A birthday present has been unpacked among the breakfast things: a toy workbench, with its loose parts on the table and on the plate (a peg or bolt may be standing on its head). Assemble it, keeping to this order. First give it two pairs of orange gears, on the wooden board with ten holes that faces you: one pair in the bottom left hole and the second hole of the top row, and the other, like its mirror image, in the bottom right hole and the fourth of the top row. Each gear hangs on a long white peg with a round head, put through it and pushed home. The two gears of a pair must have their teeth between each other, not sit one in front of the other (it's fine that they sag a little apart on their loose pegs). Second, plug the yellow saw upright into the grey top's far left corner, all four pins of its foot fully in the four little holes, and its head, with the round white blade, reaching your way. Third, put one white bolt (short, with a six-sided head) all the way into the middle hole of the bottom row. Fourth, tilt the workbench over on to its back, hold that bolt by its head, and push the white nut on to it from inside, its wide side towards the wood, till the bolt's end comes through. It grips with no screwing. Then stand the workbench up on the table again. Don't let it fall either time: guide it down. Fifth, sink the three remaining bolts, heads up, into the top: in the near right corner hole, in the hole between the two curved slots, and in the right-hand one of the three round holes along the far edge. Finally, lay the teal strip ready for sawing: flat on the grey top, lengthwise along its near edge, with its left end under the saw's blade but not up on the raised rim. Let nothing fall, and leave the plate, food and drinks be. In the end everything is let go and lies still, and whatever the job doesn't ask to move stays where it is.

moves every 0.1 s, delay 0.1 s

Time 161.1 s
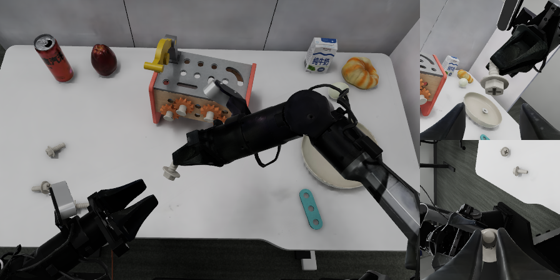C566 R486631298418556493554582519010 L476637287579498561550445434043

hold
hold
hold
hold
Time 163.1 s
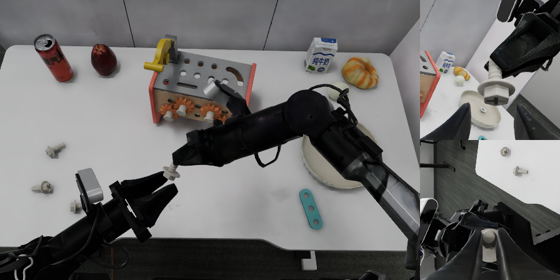C566 R486631298418556493554582519010 L485639292581499558548444432034

L502493502
L501493502
L501493502
L501493502
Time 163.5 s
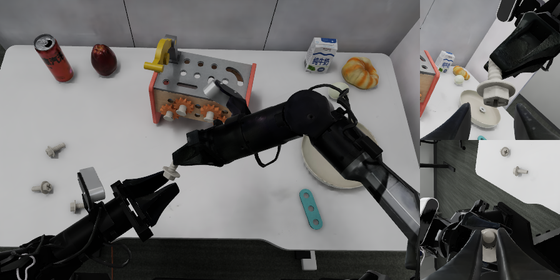C566 R486631298418556493554582519010 L485638293581499558548444432034

L501494502
L500497501
hold
hold
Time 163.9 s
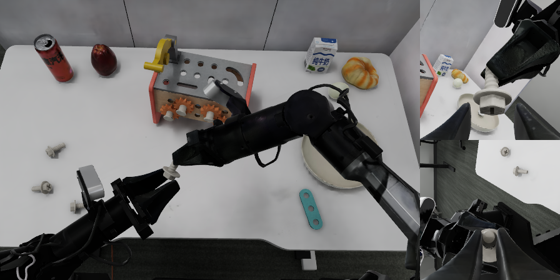C566 R486631298418556493554582519010 L485637293581498558547444432034

hold
L500500500500501500466
L500500500500501500466
L500500499500501500480
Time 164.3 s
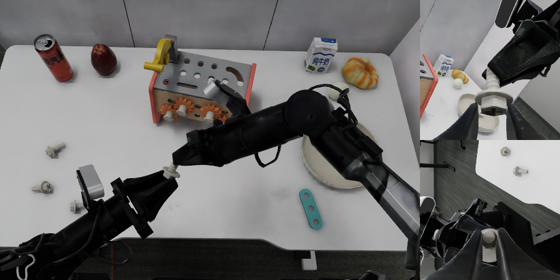C566 R486631298418556493554582518010 L485637293581498558547444432021

L501501499500500501480
L501501499500500501480
hold
hold
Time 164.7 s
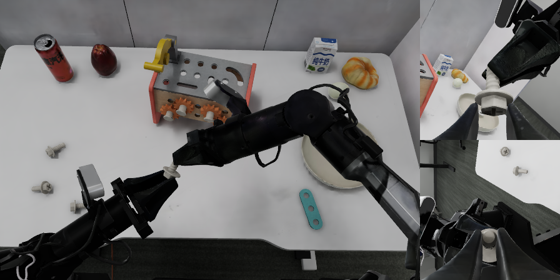C566 R486631298418556493554582518010 L485637293581498558547444432021

hold
hold
R500500499500500499526
R500500499500500499526
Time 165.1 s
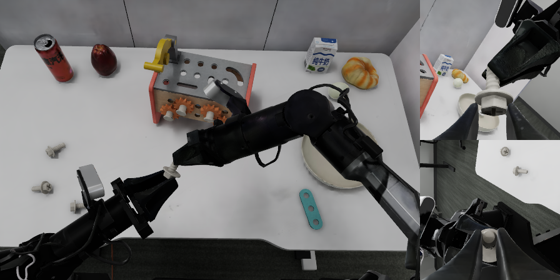C566 R486631298418556493554582519016 L485637293581498558548444432021

R500500500500500500518
hold
hold
hold
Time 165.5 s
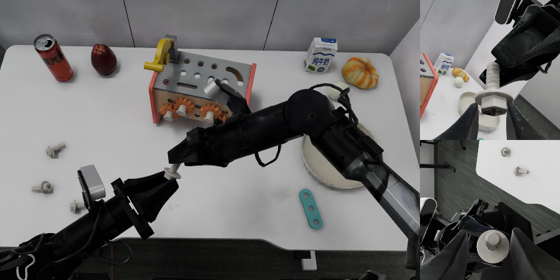C566 R486631298417556493554582518034 L486637293581499558548445432021

hold
R510495502502502500500
R519489504504505502500
R520493516506509501500
R517499527508512499500
R509510537508512497500
R504517543508513495500
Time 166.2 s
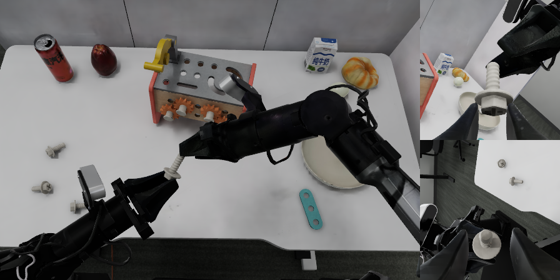C566 R492630304418557504556580519034 L486637293581499558548445432021

R500521546508512495500
R499522548508512495500 L505505508496499500490
R500520548509512495500 L511511515493499501490
R500519548510511495500 L515516520490498501490
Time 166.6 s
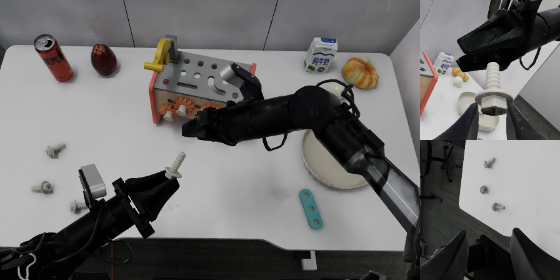C566 R491638316423561517564575518034 L487638295581500559548442434021

R501519548510511495466 L516523524488498502490
R502519548510511495466 L515528527486497503490
R503519548511510495481 L515532529485497503490
R504519548512510495500 L512534529484497503490
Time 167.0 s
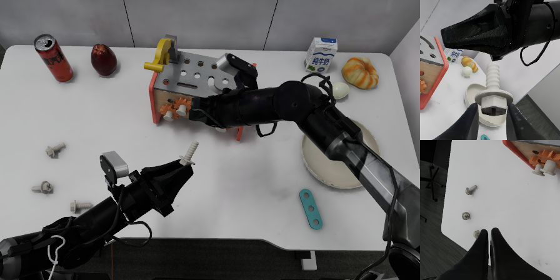C566 R491646330429565529570569518000 L493646304578511561552434446021

R504519548512510495500 L509536529484497503490
R504518548513509494500 L506537529483496503490
R504518548514509494500 L503538528484496503490
R505518548514508494500 L500539527484495503490
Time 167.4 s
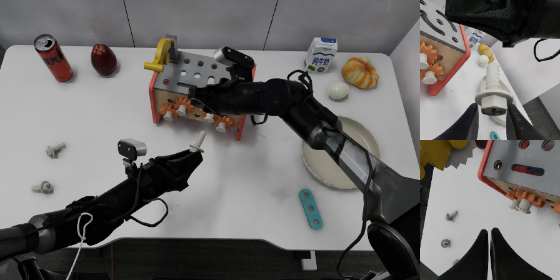C566 R492654343437566541577561520000 L496657314575524562556427461021

R505517547514508495500 L499539526484495503490
R505516545514507495500 L496540525484495502490
R505515543515507495500 L494541524484495502490
R505513541515506495500 L492541523484494502490
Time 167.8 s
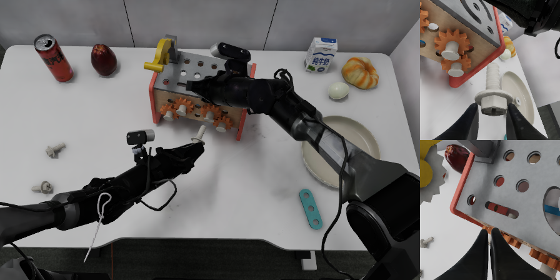C566 R493662355445564553582553522000 L496670323570536561559422478021

R504513532511505497500 L490540522484494502490
R503511522507503498500 L489537520486494502490
R503509515504503499500 L489533516487495502490
R503505512503502499500 L491526511490496502490
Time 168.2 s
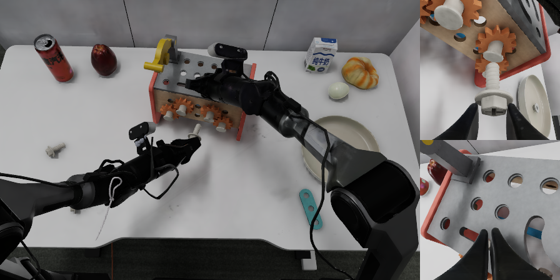C566 R493669361449563558585547523000 L493681330566546560561421495021

R503503510503502499500 L494519511494497501490
R503502508 L496514512496498501490
R503502507502502500500 L498511513498498501490
R502502507 L498508511
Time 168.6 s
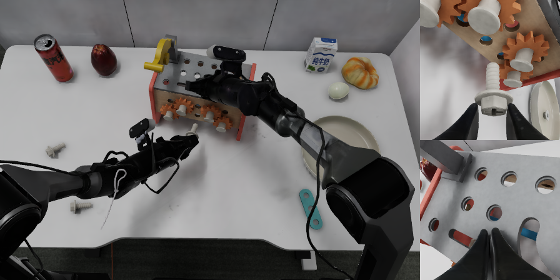C566 R493671362450564559586546523000 L492686334564550559561421501021

R502503506 L498507509499499501490
R502506505500501500500 L498504505
R502509505 L498502503
R503511504499501499500 L498502501
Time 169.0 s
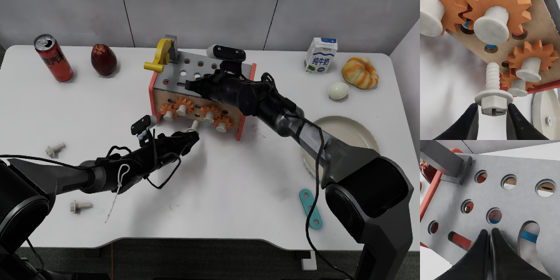C566 R493671363450563559586546524000 L493688336563550559561421502021

R503513504 L497502500
R503513503 L497502500
R504513503 L497502500
R504512502 L498502500
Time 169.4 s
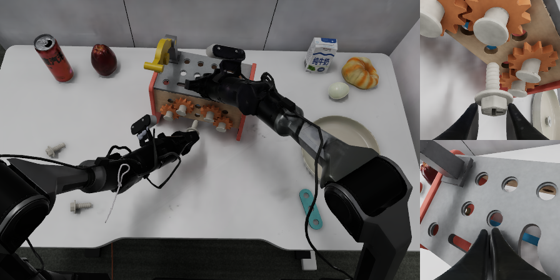C566 R493671364450563559586546524000 L493688336563550559561421502021

R504513502498501498500 L498502500
R504513502498501498500 L499502499
R504512502498502499500 L499502499
R504512501
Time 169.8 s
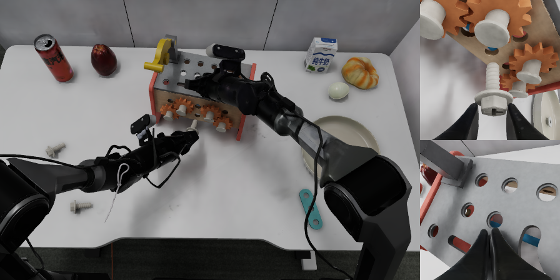C566 R493671364450563560586546523000 L492688336563550559561421502021

R504512500
R504512500
R503511499498500498500
R503511498497500498500
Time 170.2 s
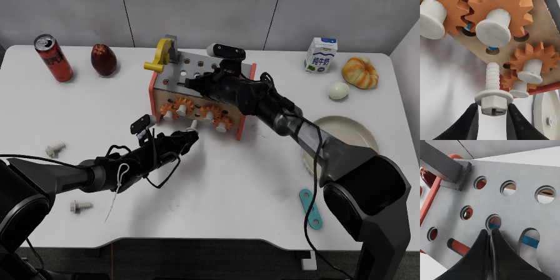C566 R493671365450562561586546523000 L492688336563551559561421502021

R503511498497500498500
R503511498497500498500 L500500501
R503511498497500498500 L499499502
R503511498497500498500 L500499505
R503511498497500498500 L501500508501499500490
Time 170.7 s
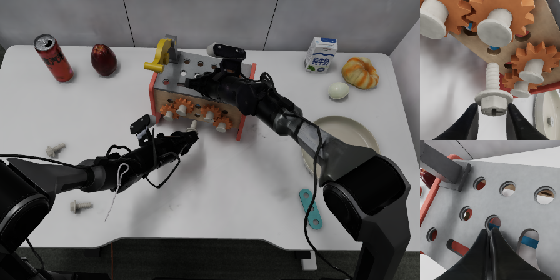C566 R493671365451562561586546522000 L492688336562551559562422502021

R503511498497500498500 L503499509
R503511497497499498500 L503499510
R503511497497499498500 L503498511501498498490
R503511497497499498500 L502498511
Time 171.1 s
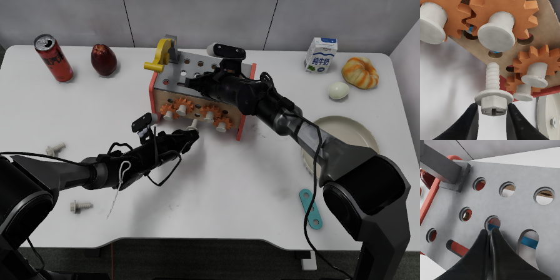C566 R493671365451562561586546523000 L493689338562551559563422502021

R503511497497500499500 L502498512
R503511497497500499500 L503498512
R503511497497500499500 L503498511
R503511497497500499500 L503498511501498498490
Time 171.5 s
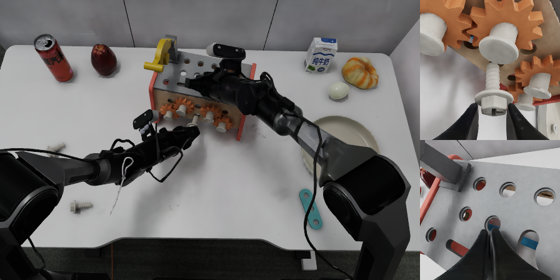C566 R493671365450562561586546523000 L493690341562551560562422503021

R503511497497500499500 L503499511
R503511497497500499500 L504499510
R502511497497500499500 L504499512
R502510496497500498500 L500500500500500500490
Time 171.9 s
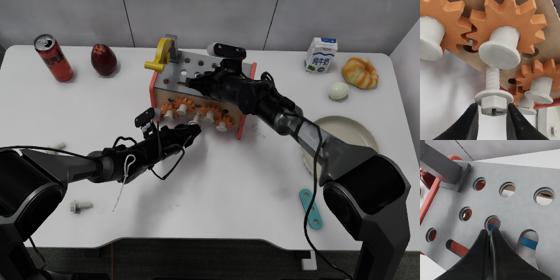C566 R494671366451561562586546523000 L494690343562551560562422502021

R501510495497500498500 L500500500
R500510494496500499500
R500510494496499499500
R500510494497499498500
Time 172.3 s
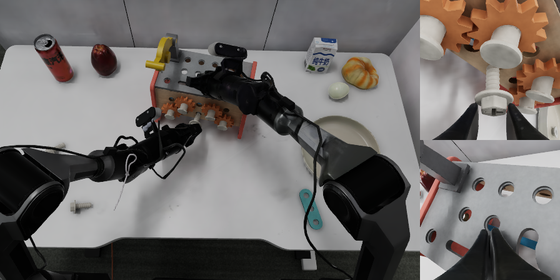C566 R494671366451561562586546522000 L494691343562551560562422502021

R500510494497499498500
R500510494496499499500 L499497499
R500510494497499498500 L499495497
R500510494496499499500 L499494499501500499490
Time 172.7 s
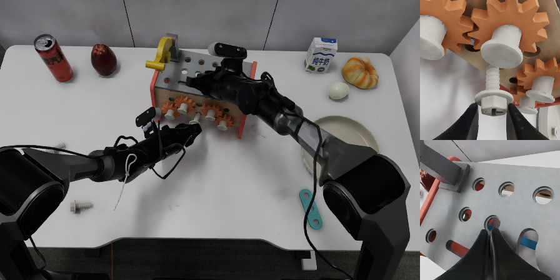C566 R494671366451561562586546523000 L494691343561551560562422503021

R500510494496499499500 L500492502
R500510494496499499500 L501494505
R500510494496499498500 L502495507502499498490
R500510494497499498500 L502495508
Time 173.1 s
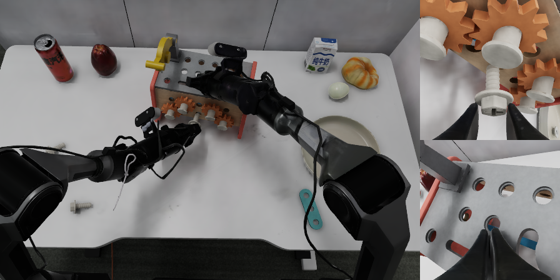C566 R494671366451561562586546523000 L494690343561551560562422503021

R500510494496499499500 L503497510
R500510494496499498500 L504498512
R500510494496499499500 L500500500500500500490
R499510493496499499500 L500500500
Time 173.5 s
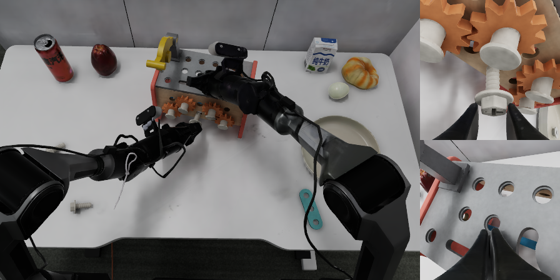C566 R494671366451561562586546523000 L494690344562551560563422502021

R499510493496499499500
R499510493496499499500
R499510493496499499500 L500497499
R499510493496499498500 L500495498501500499490
R499510492496499498500 L500494499
R499510493496499499500 L500492502
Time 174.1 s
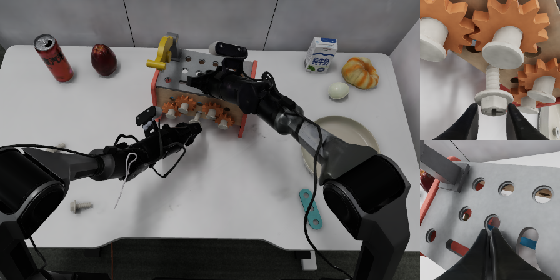C566 R494671366451561562586546522000 L494691343561551560563422502021

R499510493496498499500 L501493505
R498510492496498498500 L502495508502499499490
R499510493496499498500 L503495508
R499510492496499499500 L503497509
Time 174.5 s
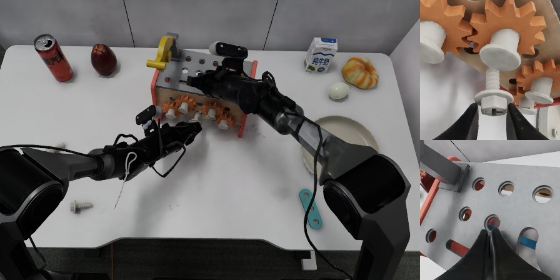C566 R494671366451561562586546522000 L494690344561551560563422502021

R498510492496499498500 L504498512
R498510492497498498500 L500500500500500500490
R498509492496499499500 L500500500
R499509493497499499500
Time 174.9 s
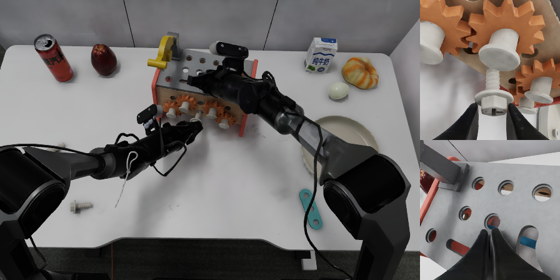C566 R495671367452561563586546522000 L495690344562551560563422501021

R499509493497499499500
R499509493496499499500 L499499496
R499509493497498498500 L498498492500501500490
R499509493497498498500 L498497490
R499509493497499498500 L499495491
R499509493496499499500 L500491491
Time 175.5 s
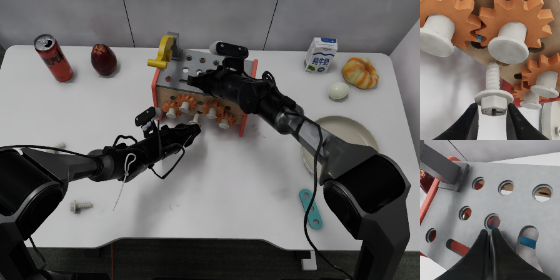C566 R495671367452561563586546522000 L493691342561552559564423502021

R499509493496499499500 L500488489501501498490
R499509493497499499500 L501489491501501498490
R499509493497499499500 L502493494
R499509493496499499500 L503495496
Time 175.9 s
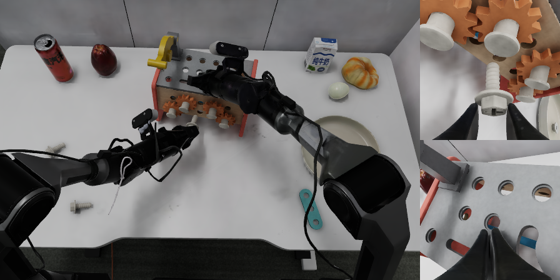C566 R495671367452561563586546522000 L492689340561552560563423502021

R499509493496499499500 L503496497
R499509493497499499500 L503496497
R499509493497499499500 L503496497
R499509493497499499500 L503497497
R499509493496499499500 L502498499
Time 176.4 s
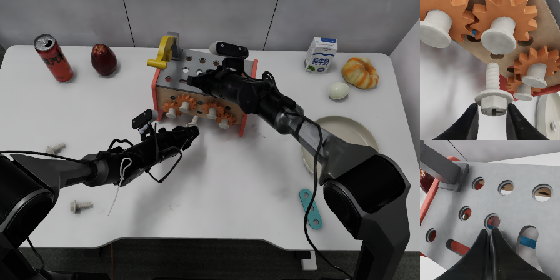C566 R495671367452561563586546522000 L493688340562551559563422502021

R499509493497499499500
R499509493497499499500
R499509493496499498500
R499509493497499498500 L502499502
R499509493496499499500 L504499504501501499490
R499509493497498499500 L504499506
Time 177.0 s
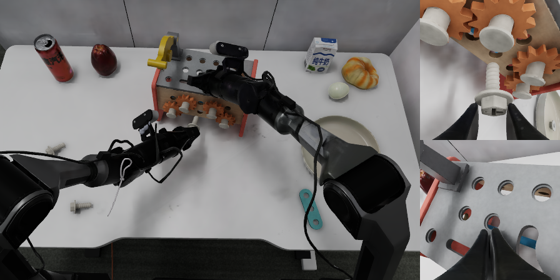C566 R495671367452561563586546522000 L493688339562551559563422502021

R499509493497498499500 L504500508
R498509493497498498500 L503500508
R499509493497499498500 L501501506
R499509493496499499500 L500501506
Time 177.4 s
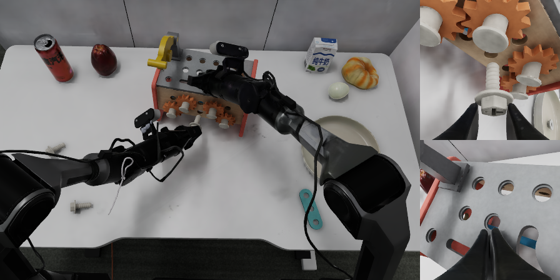C566 R495671367451561562586546522000 L494688340563550559562422501021

R499509493496499499500 L499501505
R499509493497499498500 L499501505
R499509493497499498500 L500501504
R499509493496499499500 L500500503
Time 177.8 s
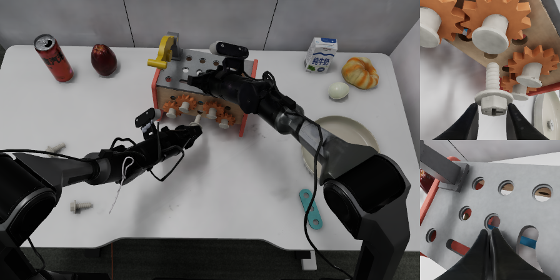C566 R495671367452561563586546522000 L494688341563550559562422501021

R499509493496498499500
R499509493497498499500
R498509492497498498500
R498509492497499498500
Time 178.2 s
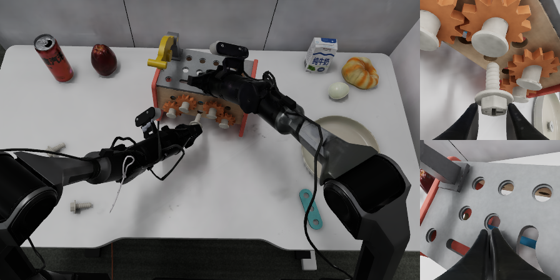C566 R495671367451561562586546522000 L494688341563550559562422501021

R499509493496499499500
R499509493496499498500
R499509493497499498500
R499509493497499499500 L499501501501499500490
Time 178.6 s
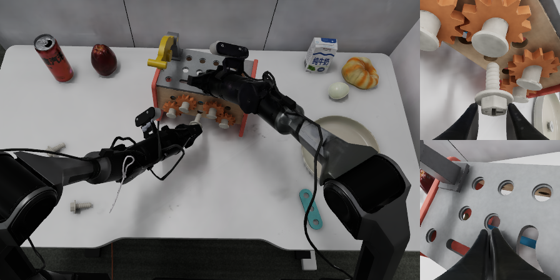C566 R495671367452561563586546522000 L494688341563550559562422501021

R499509493497498498500 L499501502
R499509493497498498500 L500501505
R499509493496499499500 L500502507
R499509493496499499500 L500502508
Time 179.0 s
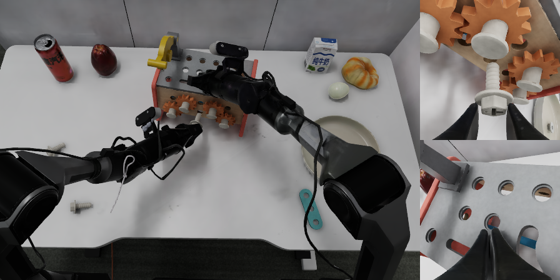C566 R495671367452561563586546522000 L495688342563549560562421500021

R499509493496499499500 L501503507500499500490
R499509493496499499500 L501503507
R499509493496499499500 L501503506
R498509493497498499500 L501502507500499500490
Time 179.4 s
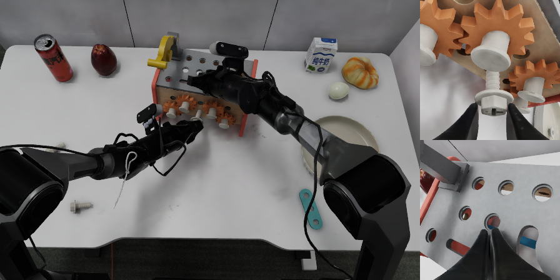C566 R495671367452561563586546522000 L495689344563549560562421500021

R498509493497498499500 L501503508
R498509493497499498500 L502503507
R499509493496499498500 L501503508500498500490
R499509493496499499500 L501503508
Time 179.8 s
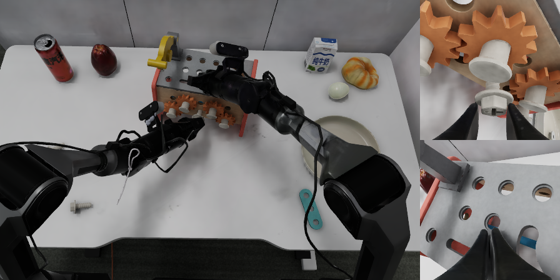C566 R495671367451561563586546522000 L496689347563549561561421500021

R499509493497499499500 L501503507
R498509493497498498500 L500503508
R499509493497498498500 L500504508500499500490
R499509493497499498500 L500504507
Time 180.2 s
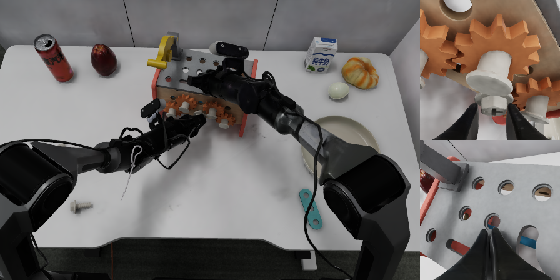C566 R495671367451561563586546522000 L497690350562548562561421500021

R499509493496499499500 L500503507
R499509493496499499500 L501502508500499500490
R499509493497498498500 L501502507
R499509493497499499500 L500502504
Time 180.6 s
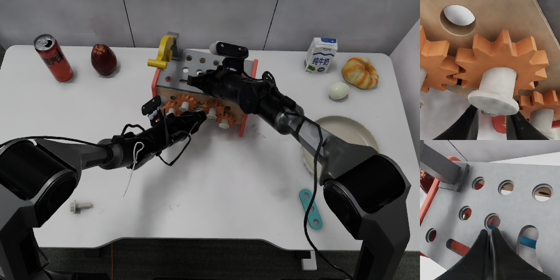C566 R495671367452561563586546522000 L497690352562547562561420500021

R499509493497499499500 L500502503
R499509493496499498500 L500500500
R499509493496499498500 L500500500500500500490
R499509493496499499500
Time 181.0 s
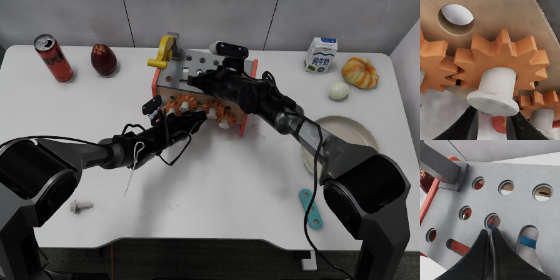C566 R495671367452561563586546522000 L497691352562548562561421500021

R499509493497498499500
R499509493497498498500
R498509493497498498500
R499509493496499499500
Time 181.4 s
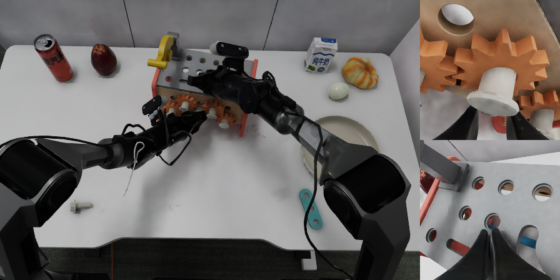C566 R495671367451561563586546522000 L497691352562548562561421500021

R499509493497499498500
R499509493497499498500 L500500500500500500514
R499509493497499499500 L500500500500500500505
R499509493497498499500
R499509493496498499500
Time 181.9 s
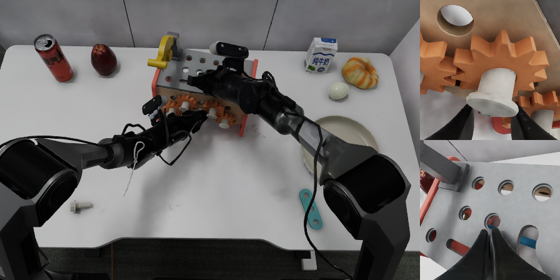C566 R495671367451561563586546522000 L497691352562547562561421500026

R499509493496499498500
R498509493496499498500
R499509493496499499500
R499509493497498498500
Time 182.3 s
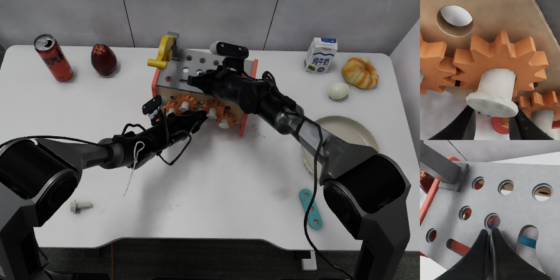C566 R495671367452561563586546521000 L497691352562547562561421500026

R499509493497498498500
R499499496499499500500 L495497487499501501500
R500489500501500501500 L491493473
R502476493504500503500 L483494466500502505500
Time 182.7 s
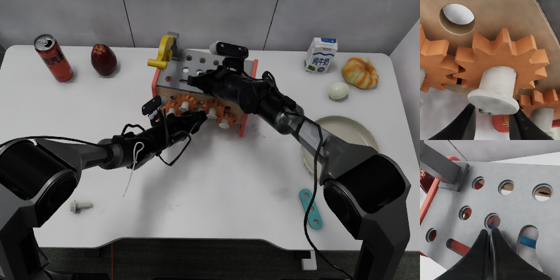C566 R495671367452561562586546522000 L496690349562548562561421501026

R504464485508501505500 L479496466503503508500
R503465486508501504500 L486497477504503507500
R506466482510503506500 L488503486505502508500
R509466476512505507500 L488506492507502510500
